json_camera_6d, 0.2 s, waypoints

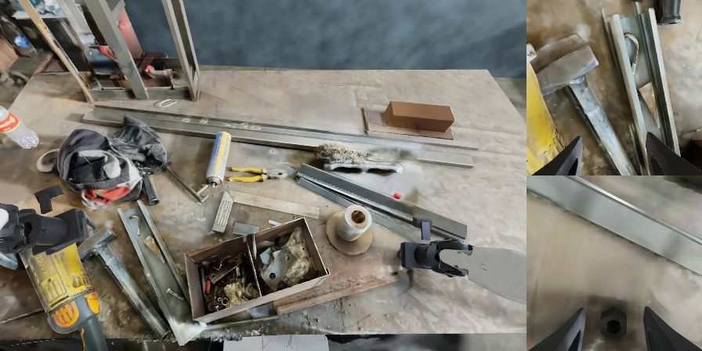R 437 240 783, 4 27 96, 99 9 -6, 46. L -441 144 641, 6 27 96, 92 -38 5, 50. Base. Head 0 58. Camera 807, 0 -53 -85
{"right": {"position": [0.437, 0.240, 0.783], "rotation": [0.100, -0.960, 0.263, 0.994, 0.087, -0.061], "gripper": 0.046}, "left": {"position": [-0.441, 0.144, 0.641], "rotation": [-0.379, -0.884, 0.273, 0.924, -0.380, 0.052], "gripper": 0.050}, "base": [0.000, 0.000, 0.000], "head": [0.000, 1.017]}

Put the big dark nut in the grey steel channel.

{"right": {"position": [0.433, 0.239, 0.785], "rotation": [0.095, -0.962, 0.258, 0.995, 0.087, -0.040], "gripper": 0.027}, "left": {"position": [-0.442, 0.143, 0.641], "rotation": [-0.379, -0.884, 0.273, 0.924, -0.380, 0.052], "gripper": 0.050}, "base": [0.000, 0.000, 0.000], "head": [0.000, 1.019]}
